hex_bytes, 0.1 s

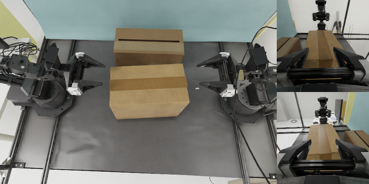R 224 509 273, -100 2 4, 4 1 100, 65. L -139 529 282, 100 2 -3, -3 -3 -100, 65. Camera 806, 0 93 37, 100 0 0

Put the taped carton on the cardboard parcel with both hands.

7DB7FF7FF7FF7B27F39CA7D78027F88007B37F29B5
